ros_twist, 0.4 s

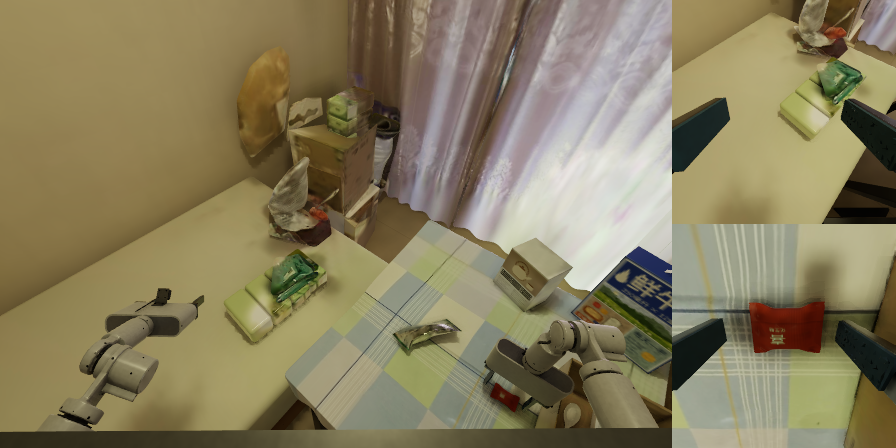R 340 -451 30, -2 -2 -100, -66 -75 3, 92. L 530 420 187, 76 1 -65, -1 -100 -4, 94. Base. Camera 57 -2 948, 71 0 -71, 0 -100 0

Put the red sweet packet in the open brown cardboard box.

right_twist: {linear: {x: 0.000, y: -0.001, z: -0.013}, angular: {x: 0.00, y: 0.00, z: -0.01}}
right_gripper: {position: 0.092}
left_twist: {linear: {x: 0.000, y: 0.000, z: 0.000}, angular: {x: 0.00, y: 0.00, z: 0.00}}
left_gripper: {position: 0.094}
cmd_vel: {linear: {x: 0.000, y: 0.000}, angular: {z: 0.000}}
